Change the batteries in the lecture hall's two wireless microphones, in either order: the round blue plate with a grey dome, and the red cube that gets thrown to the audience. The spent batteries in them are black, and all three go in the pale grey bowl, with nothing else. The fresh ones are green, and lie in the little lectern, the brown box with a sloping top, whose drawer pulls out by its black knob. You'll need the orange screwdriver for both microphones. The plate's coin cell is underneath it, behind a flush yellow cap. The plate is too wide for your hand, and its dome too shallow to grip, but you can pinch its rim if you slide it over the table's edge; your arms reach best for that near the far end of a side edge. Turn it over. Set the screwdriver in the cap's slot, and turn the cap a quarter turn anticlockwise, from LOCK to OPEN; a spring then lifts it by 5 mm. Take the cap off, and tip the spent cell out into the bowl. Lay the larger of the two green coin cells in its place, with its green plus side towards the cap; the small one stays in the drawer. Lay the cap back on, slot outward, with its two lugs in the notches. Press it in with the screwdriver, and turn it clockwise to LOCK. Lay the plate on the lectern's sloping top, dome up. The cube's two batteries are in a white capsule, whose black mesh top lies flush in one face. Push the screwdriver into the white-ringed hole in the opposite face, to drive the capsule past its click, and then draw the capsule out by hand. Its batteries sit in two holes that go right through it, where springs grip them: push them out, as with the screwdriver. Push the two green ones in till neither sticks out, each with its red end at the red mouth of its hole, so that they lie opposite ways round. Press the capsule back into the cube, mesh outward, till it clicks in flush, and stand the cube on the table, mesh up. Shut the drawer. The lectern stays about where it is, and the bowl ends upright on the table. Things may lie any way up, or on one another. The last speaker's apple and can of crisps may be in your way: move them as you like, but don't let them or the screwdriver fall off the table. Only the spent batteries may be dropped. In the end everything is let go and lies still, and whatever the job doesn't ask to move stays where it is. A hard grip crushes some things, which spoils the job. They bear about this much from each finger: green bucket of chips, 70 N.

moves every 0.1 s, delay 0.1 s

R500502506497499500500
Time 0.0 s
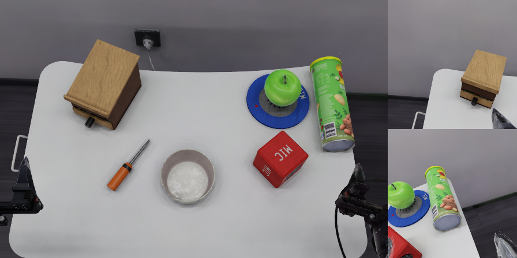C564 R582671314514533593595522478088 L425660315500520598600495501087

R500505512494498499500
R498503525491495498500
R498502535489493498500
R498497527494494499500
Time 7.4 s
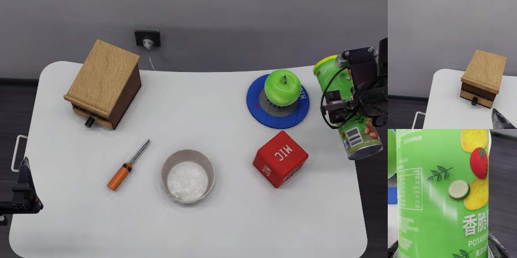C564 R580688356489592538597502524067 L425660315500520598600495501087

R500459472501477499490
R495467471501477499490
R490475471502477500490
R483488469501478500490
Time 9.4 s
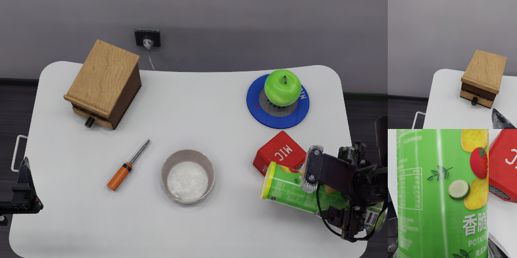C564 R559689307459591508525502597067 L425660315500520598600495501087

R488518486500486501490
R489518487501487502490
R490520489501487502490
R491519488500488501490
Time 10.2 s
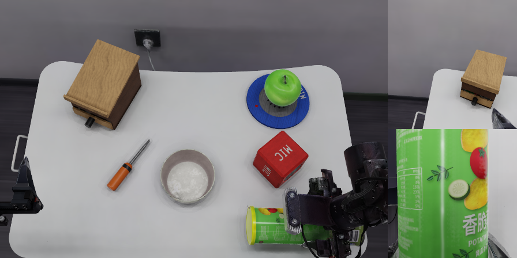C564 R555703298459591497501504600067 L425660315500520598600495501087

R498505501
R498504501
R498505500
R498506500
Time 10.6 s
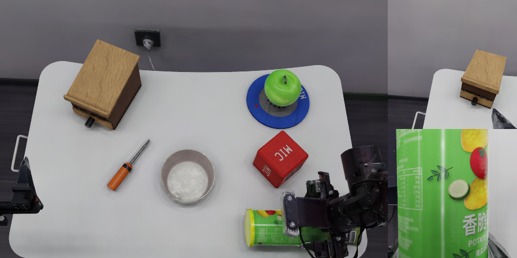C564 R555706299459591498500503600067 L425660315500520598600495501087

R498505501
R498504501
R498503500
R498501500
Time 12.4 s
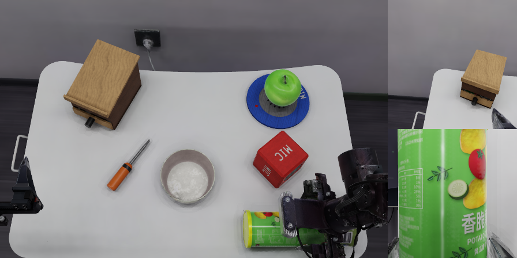C564 R554708299457590498499502600084 L425660315500520598600495501087

R502501499
hold
hold
hold
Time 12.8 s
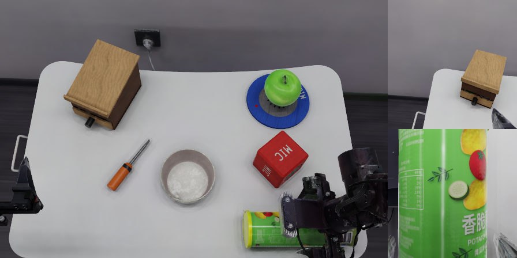C564 R554708299457590497499502600087 L425660315500520598600495501087

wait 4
R500493500
R500485501
R500471503499501499500
R501462505499503499500
R501465515498509500500
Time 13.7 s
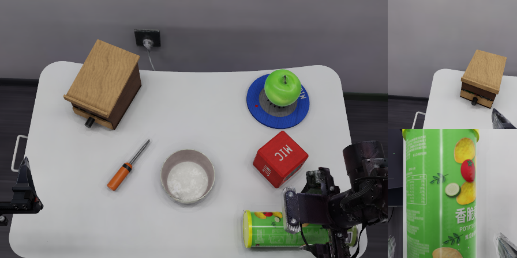C564 R554701300457590499500501600087 L425660315500520598600495501087

R501473524497515500500
R501479532498518499500
R501481533499519499500
R502488524499515499500
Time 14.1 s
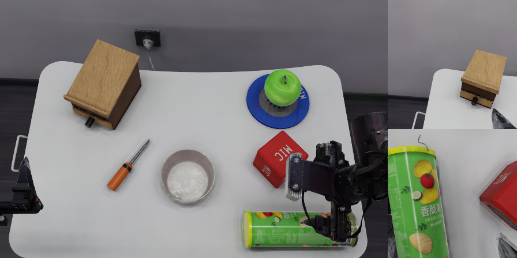C564 R554689312458591506519502598087 L425660315500520598600495501087

R501488525499516499500
R501487531499518499500
R501488527500514500500
R501491529500515500500
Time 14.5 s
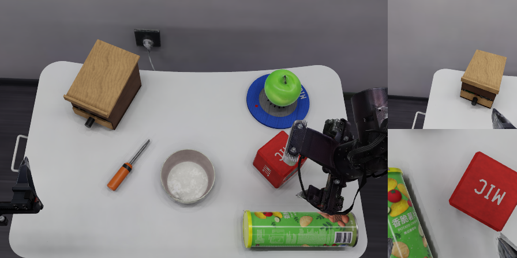C564 R554685320460591512535503593087 L425660315500520598600495501087

R501492534499518499500
R501493528500514499500
R501494528501515500500
R501493534500518500500
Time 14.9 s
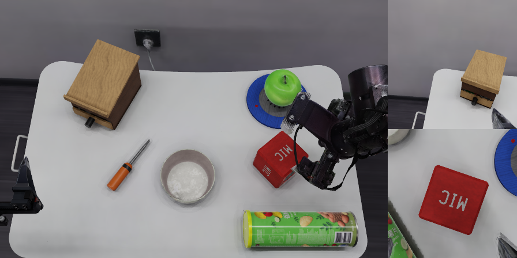C564 R554683330464591518552504585087 L425660315500520598600495501087

R501494529501514499500
R501494530502515499500
R501495534501518499500
R501495528502514500500
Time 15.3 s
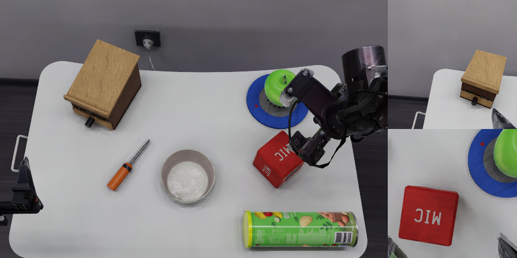C564 R554681341469592524567504574087 L425660315500520598600495501087

R501497530502514500500
R501500536501518500500
R501500528501514499500
R501500528501515499500
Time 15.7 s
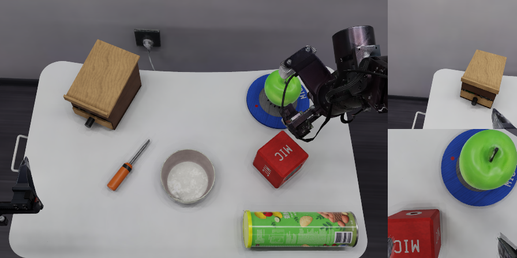C564 R554682352475592529581503559087 L425660315500520598600495501087

R501501533501516499500
R501501528502514500500
R501502523502511500500
R500502522502510500500
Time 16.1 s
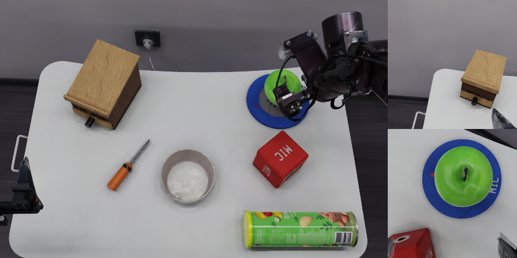C564 R554683360480593532589503546087 L425660315500520598600495501087

R500503521502509499500
R500502518502507499500
R500501516503506499500
R499501513503504500500
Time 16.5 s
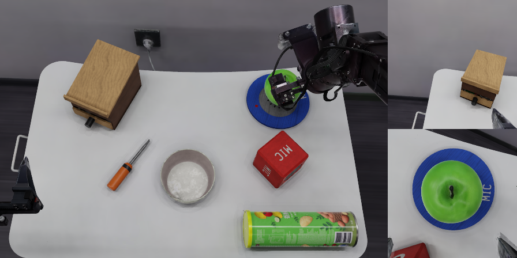C564 R554685366484593533592502538087 L425660315500520598600495501087

R499502511503503500500
R498502511502502500500
R499502511502502500500
R499502510502502499500
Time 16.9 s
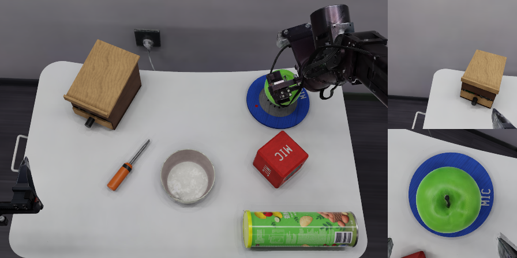C564 R554688368485593534593503536087 L425660315500520598600495501087

R499500508503502499500
R499498507503501500500
R500497506
R500497505
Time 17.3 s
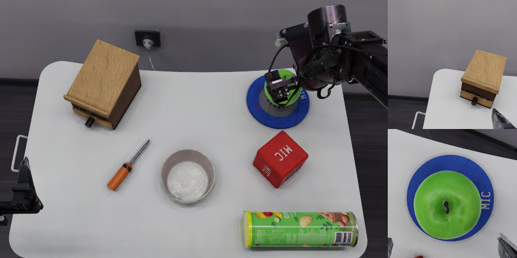C564 R554689369485593534594502535087 L425660315500520598600495501087

R500497505
R500497505
R500498504
R500498503
R500498502
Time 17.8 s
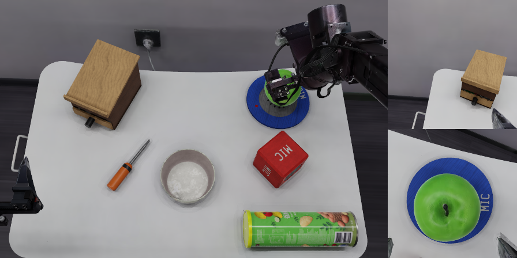C564 R553688370485592535594502535087 L425660315500520598600495501087

hold
hold
hold
R499503502
R499506503
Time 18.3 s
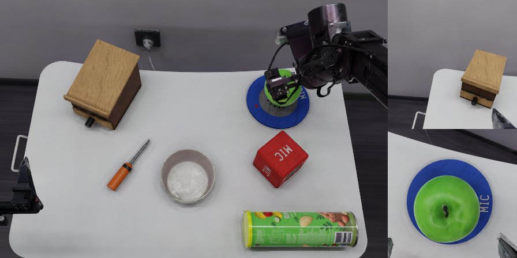C564 R553688370485592536594502535087 L425660315500520598600495501087

R498512506
R497516508
R496518509
R496516508
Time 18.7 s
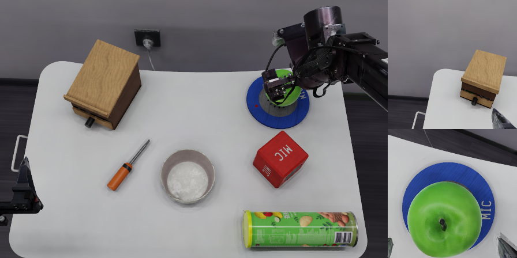C564 R553693372485592536594502534087 L425660315500520598600495501087

R497511506
R498509505
R498508504
R498508503
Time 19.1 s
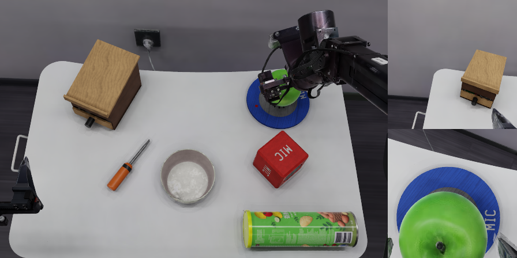C564 R552698375485592536594502534087 L425660315500520598600495501087

R498507503
R498506503
R498506502
R498506502
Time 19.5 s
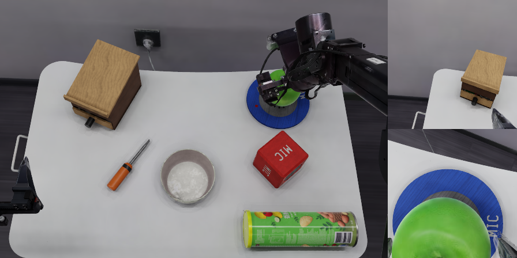C564 R552700376485592536594502534087 L425660315500520598600495501087

R499504501
R499502501
hold
hold
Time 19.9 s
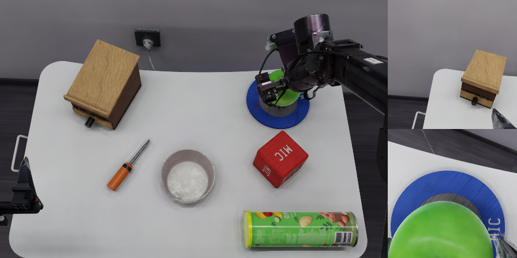C564 R551701376485592536594502534087 L425660315500520598600495501087

hold
hold
R499501499500500499483
R500501499500500499483
R500500499500500500490
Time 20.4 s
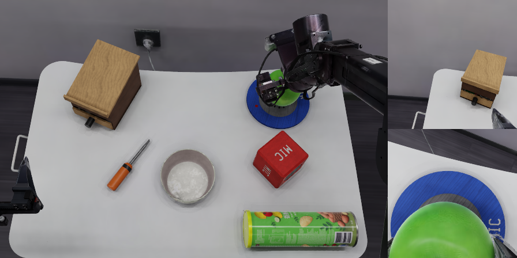C564 R551701376486592536594501534078 L425660315500520598600495501087

R500500499500500500492
R500500499500500500492
R500500499500500500493
hold
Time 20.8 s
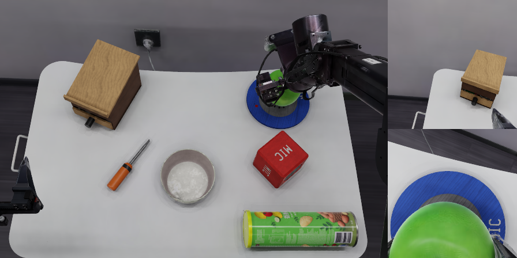C564 R551702376486592536594501534077 L425660315500520598600495501087

hold
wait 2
R499495500500500500490
R499491500
R485486504
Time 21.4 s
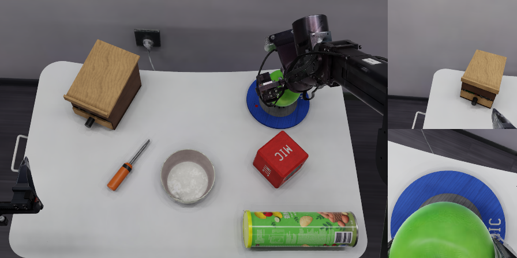C564 R551701376486592536594501534077 L425660315500520598600495501087

R472482510
R475486508
R477499505
R475505508
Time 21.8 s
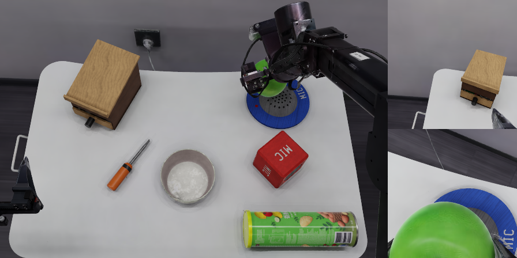C564 R542695379485592537594501535077 L425660315500520598600495501087

R466504511
R474501506
R478505506
R478508509
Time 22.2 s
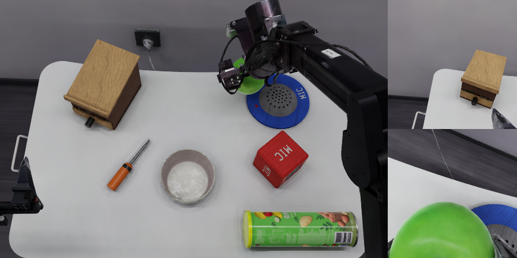C564 R530697382485592536594501535077 L425660315500520598600495501087

R475509509
R481506504
R489508504
R493510505
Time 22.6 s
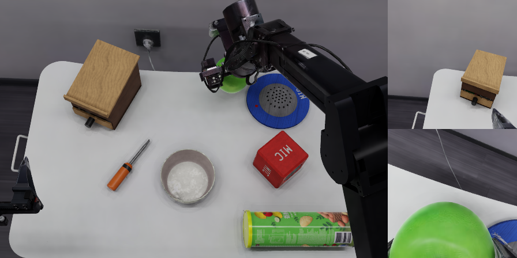C564 R523699383485592536594501535077 L425660315500520598600495501087

R494512505
R492509504
R493506504
R495505505
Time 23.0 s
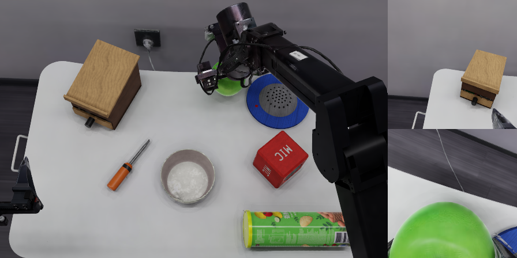C564 R521704384486593535594501535077 L425660315500520598600495501087

R497506505
R498507504
R498504503
R499503503
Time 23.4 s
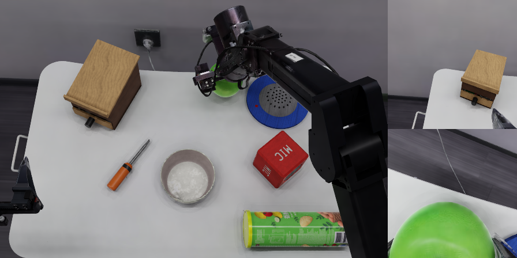C564 R520706384486592536594501534077 L425660315500520598600495501087

R499505502
R500505502
R500503502
R500502502
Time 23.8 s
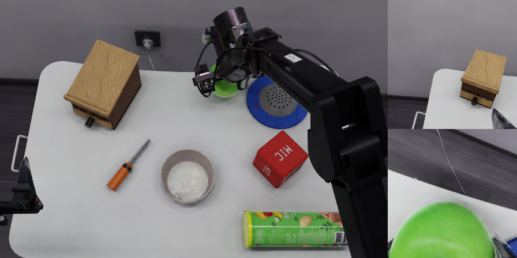C564 R520707384486592536594501534077 L425660315500520598600495501087

R500501502
R500501502
R500502502
R500501502
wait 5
R500500500500500500514
R500500500500500500511
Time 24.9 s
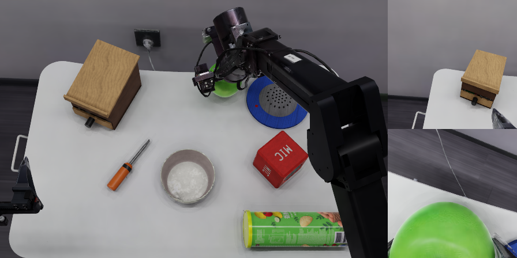C564 R520707385486592536594501534078 L425660315500520598600495501087

R500500499500500500508
hold
hold
hold
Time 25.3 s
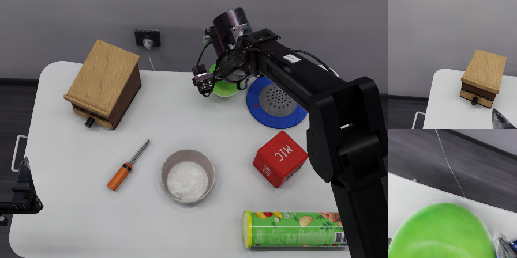C564 R520707385486592536594500534087 L425660315500520598600495501087

hold
hold
hold
R499498500
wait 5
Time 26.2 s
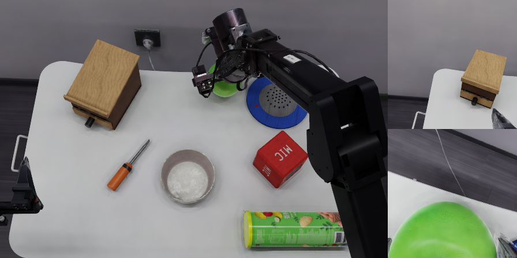C564 R520707385486592536594500534087 L425660315500520598600495501087

hold
R501496499 L507503502498502501494
R501492497 L514507504497504502494
R503485493 L523510508496507503484
R504480490 L528512510495508503486
R503481491 L526510510496508503493
